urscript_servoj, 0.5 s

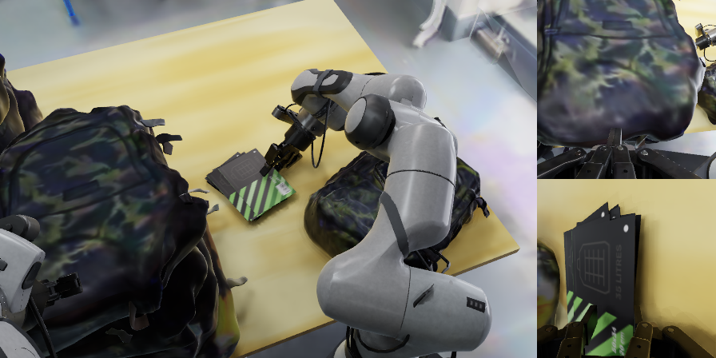R joints -61 76 26 -70 14 116 -45, 556 -545 29, 19 70 -69, -13 -68 -73, 42. L joints -16 -53 2 -155 -21 125 23, 356 96 551, 32 -41 -85, -52 -83 21, 0. Camera -77 119 1252, 41 -43 -81, -72 -69 0
servoj([-1.0613, 1.3340, 0.4609, -1.2244, 0.2375, 2.0240, -0.7936]) # right
rq_move(133) # right
servoj([-0.2754, -0.9212, 0.0337, -2.7022, -0.3666, 2.1871, 0.3937]) # left
rq_move(255) # left

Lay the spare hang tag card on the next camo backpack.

servoj([-1.0914, 1.3193, 0.4819, -1.2100, 0.2724, 1.9563, -0.7912]) # right
rq_move(215) # right
